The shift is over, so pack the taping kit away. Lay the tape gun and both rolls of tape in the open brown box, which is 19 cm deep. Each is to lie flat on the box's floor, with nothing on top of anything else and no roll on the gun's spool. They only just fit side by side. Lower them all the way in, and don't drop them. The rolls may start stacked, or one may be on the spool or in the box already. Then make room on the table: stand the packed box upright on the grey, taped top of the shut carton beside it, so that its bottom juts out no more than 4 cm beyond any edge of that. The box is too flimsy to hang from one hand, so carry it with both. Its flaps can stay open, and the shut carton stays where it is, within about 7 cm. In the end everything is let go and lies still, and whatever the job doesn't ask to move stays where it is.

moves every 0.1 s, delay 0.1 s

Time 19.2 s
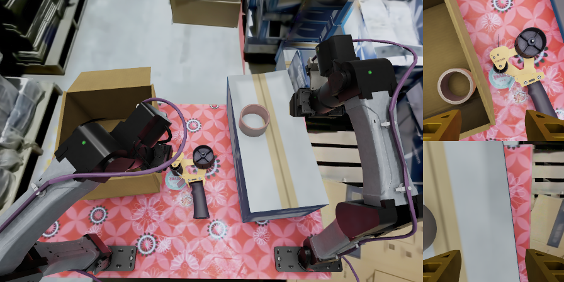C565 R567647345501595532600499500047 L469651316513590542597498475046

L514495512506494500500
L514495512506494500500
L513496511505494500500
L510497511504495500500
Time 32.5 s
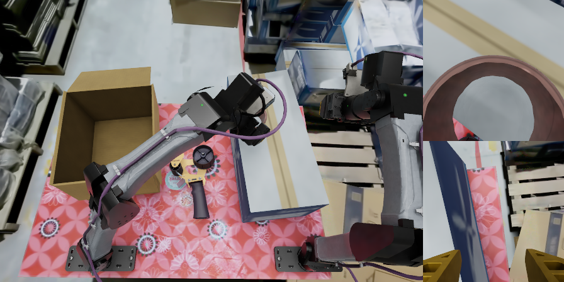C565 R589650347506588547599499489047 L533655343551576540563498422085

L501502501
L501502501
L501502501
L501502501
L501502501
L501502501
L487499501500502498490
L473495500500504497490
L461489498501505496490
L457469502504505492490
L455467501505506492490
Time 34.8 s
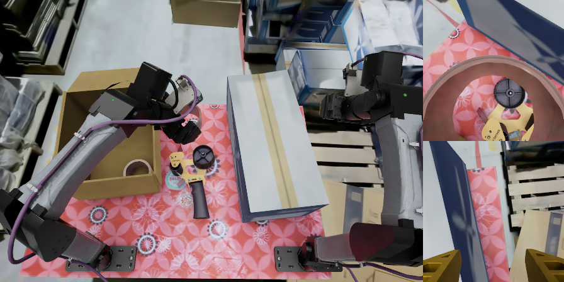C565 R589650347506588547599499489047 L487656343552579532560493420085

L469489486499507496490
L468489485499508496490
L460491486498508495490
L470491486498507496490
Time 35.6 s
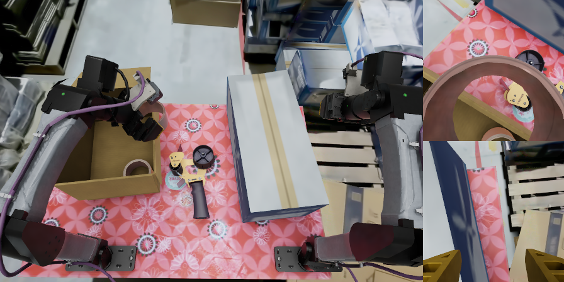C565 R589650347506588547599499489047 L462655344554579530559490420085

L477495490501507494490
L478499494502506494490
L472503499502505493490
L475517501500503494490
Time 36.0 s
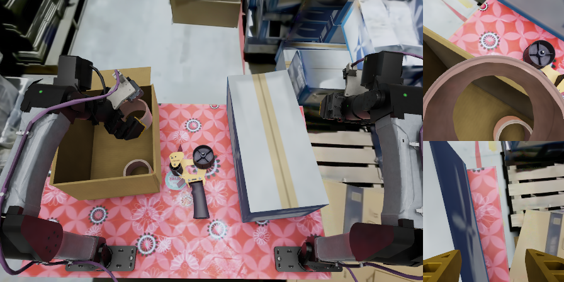C565 R589650347506588547599499489047 L451656346555577532560491420085

L487529500498504494490
L496539501496504494490
L500526505499504494490
L502525507500503494490
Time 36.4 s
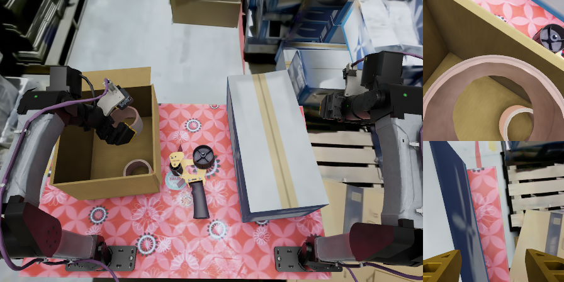C565 R589650347506588547599499489047 L444666345555579528560486422085

L505527506501503494490
L507532503499503494490
L506532503499503494490
L506526504501503495490
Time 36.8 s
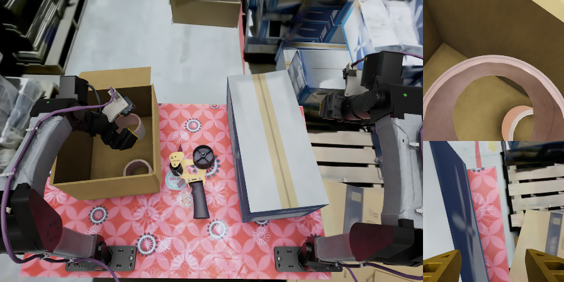C565 R589650347506588547599499489047 L444677346556579525560482422085

L506520503502503495490
L507515502502503495490
L506509502502503495490
L507508502501503495490
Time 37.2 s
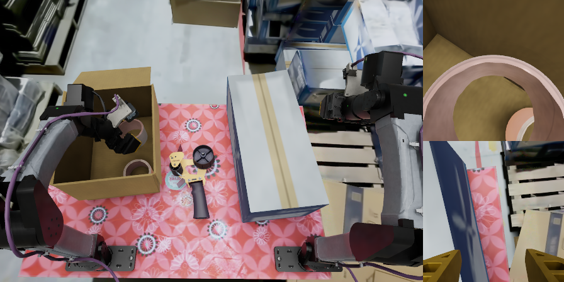C565 R589650347506588547599499489047 L444685346556579525560482422085

L507507501501503495490
L507509499500503494490
L506509498500503494490
L507508498500503495490
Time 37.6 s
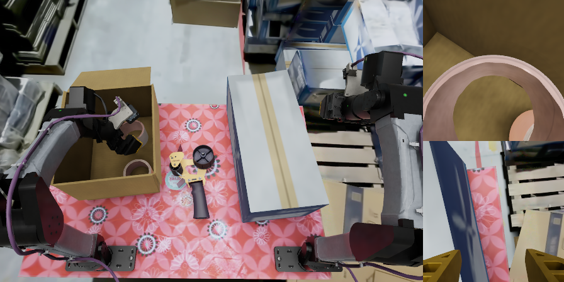C565 R589650347506588547599499489047 L444687346556579525560482422085

L507508499500503495490
L507506499500503495490
L506504499500503495490
L506501498500503495490
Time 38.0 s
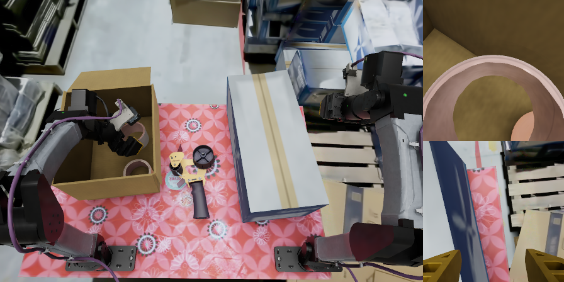C565 R589650347506588547599499489047 L444690346556579525560482422085

L506500498500503495490
L506500497500503495490
L507500497500503495490
L506500497500502495490
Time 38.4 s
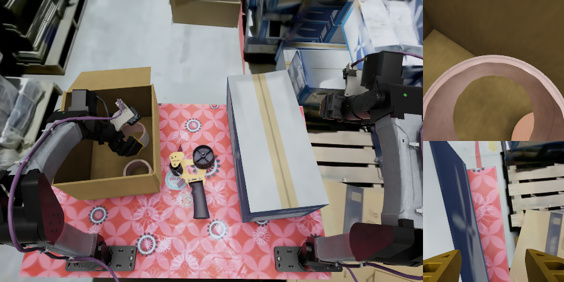C565 R589650347506588547599499489047 L445690346557578525560482422085

L504499498500502496490
L502499499
hold
hold
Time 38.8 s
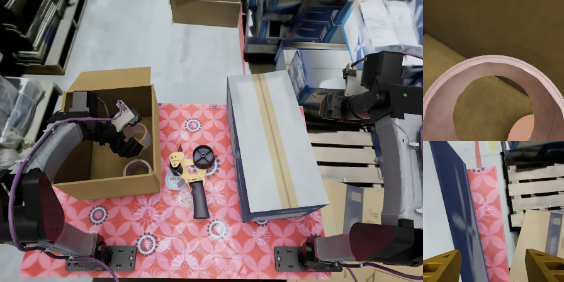C565 R589650347506588547599499489047 L446690346560576524557479421085

hold
hold
hold
hold
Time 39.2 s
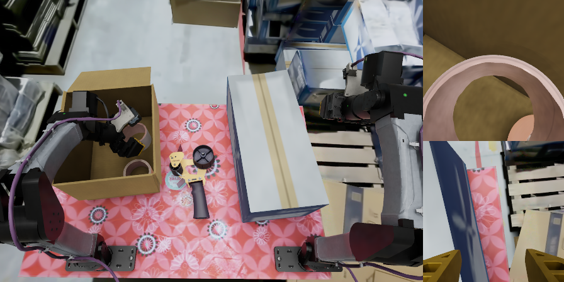C565 R589650347506588547599499489047 L446690346561576524557479420085

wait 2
L499506503501499501490
L499512506503499501490
L499519505
L499523504
L498522504
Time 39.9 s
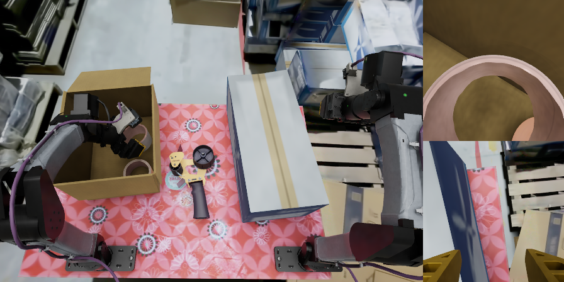C565 R589650347506588547599499489047 L446694346561576524557480420085

L498520505
L498514505
L499513503501500501490
L499512502
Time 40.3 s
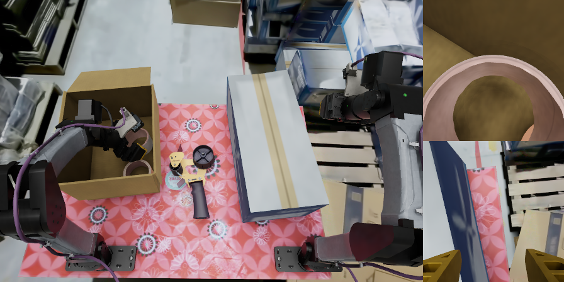C565 R589650347506588547599499489047 L446700346561576524557480420085

L499513501
L499512500500500501490
L499511500
L499510501
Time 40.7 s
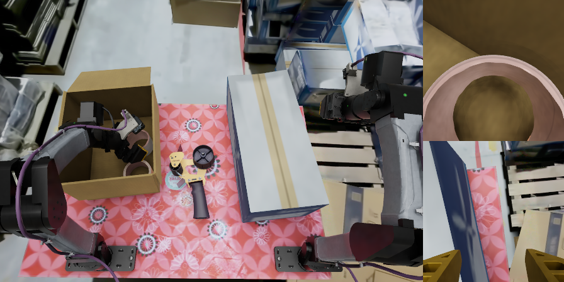C565 R589650347506588547599499489047 L446703346561576524557479421085

L499511500500500501490
L499510500
L499508500
L499506500
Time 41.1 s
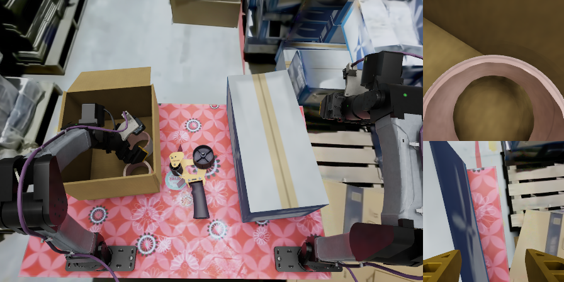C565 R589650347506588547599499489047 L446705346561576524557479420085

L499506499
L499506499
L499506498
L499506498
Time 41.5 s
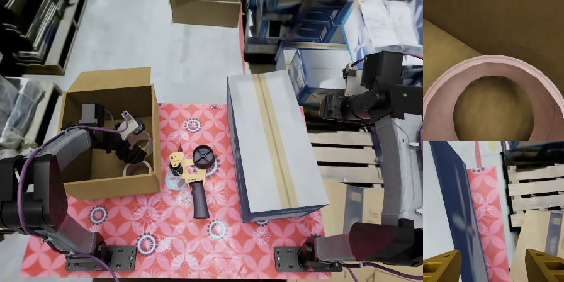C565 R589650347506588547599499489047 L446705346561575524557480420085

L499505498
L498505498
L498505497
L498505497
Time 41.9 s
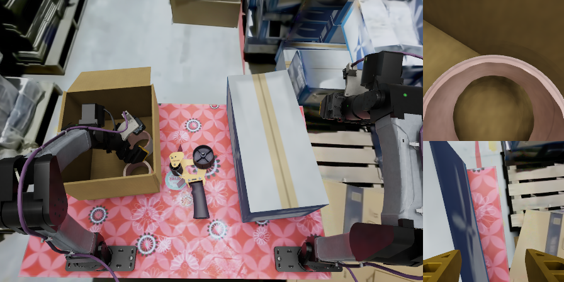C565 R589650347506588547599499489047 L446705347561575525557480420085

L498505497
L498505497498499502514
L498505497498499502509
L498505497498499502508
L498505496497499501500
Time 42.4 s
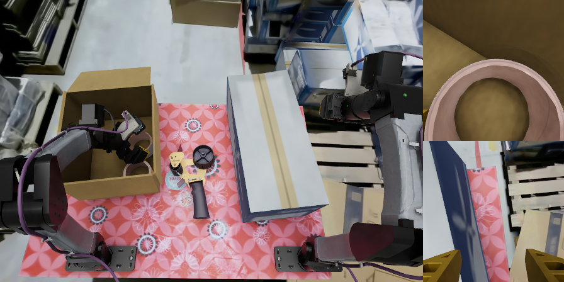C565 R589650347506588547599499489047 L446705347561575526557481420092

L498504495497500501500
L499505495497500501500
L499504496497500501500
L498504496
L498504496
L498504496
L498504496
L499504496
L499493496
L498481496
L497463485494502504500
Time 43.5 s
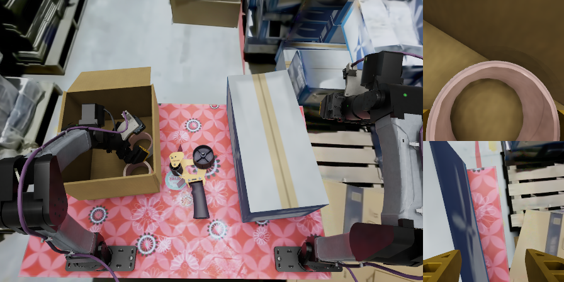C565 R589650347506588547599499489047 L446705347561575526557481420092

L496445475490504507500
L497427468492510511500
L501416462494515513500
L502435466496513509500
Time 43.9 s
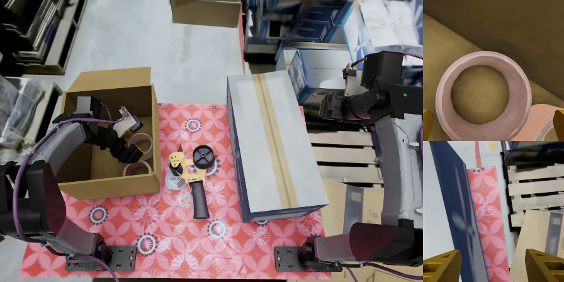C565 R589650347506588547599499489047 L443695342555582516556479420092

L508439462495515511500
L510439460495516513500
L518429464499518517489
L523426464502518518489
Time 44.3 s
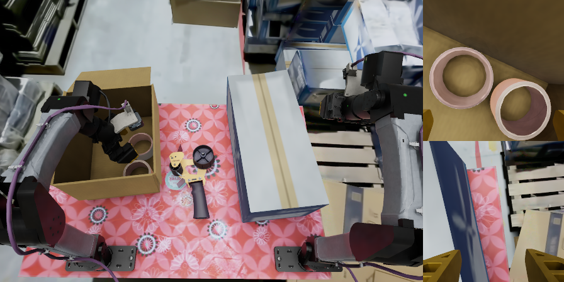C565 R589650347506588547599499489047 L445680336545589505546482413090

L528440463503516518484
L530452464503512517489
L526464469502508515494
L528471475504506513489
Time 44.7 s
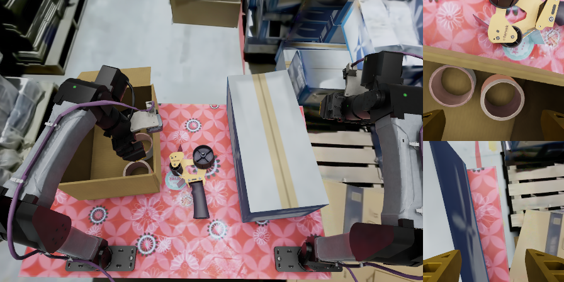C565 R589650347506588547599499489047 L457666329529596500528492404072

L530479481505505512490
L535487483504505511495
L525489489503502508500
L524495490504502506500
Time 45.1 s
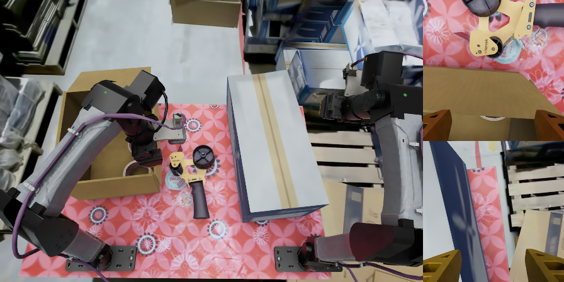C565 R589650347506588547599499489047 L469663323516599501517498401062

L525499489504503505500
L532503488504505505500
L528502491504504503500
L525508493503502503500
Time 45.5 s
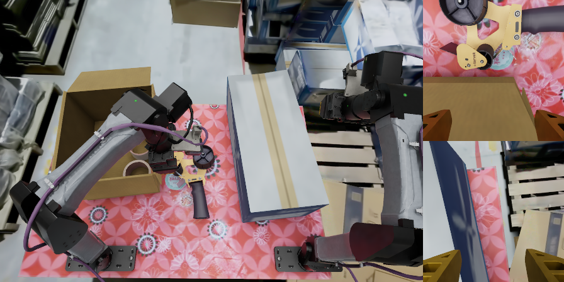C565 R589650347506588547599499489047 L478667319508600500509499400062

L522513493504501503500
L523520491503502503500
L520524491501502502500
L515521496
